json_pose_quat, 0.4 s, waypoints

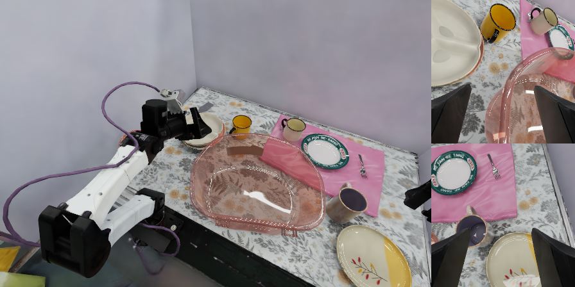R 288 -359 279, 90 -10 -43, -15 -98 -9, 75. L 288 280 212, 91 -21 -34, -1 -86 51, 80. Camera -123 4 726, 57 29 -77, 46 -89 1
{"right": {"position": [0.288, -0.359, 0.279], "rotation": [0.003, 0.840, -0.087, 0.536], "gripper": 0.075}, "left": {"position": [0.288, 0.280, 0.212], "rotation": [0.223, 0.807, 0.139, 0.528], "gripper": 0.080}}

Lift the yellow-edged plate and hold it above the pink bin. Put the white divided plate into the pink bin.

{"right": {"position": [0.254, -0.369, 0.253], "rotation": [-0.023, 0.837, -0.179, 0.517], "gripper": 0.036}, "left": {"position": [0.309, 0.329, 0.198], "rotation": [0.210, 0.845, 0.145, 0.470], "gripper": 0.032}}
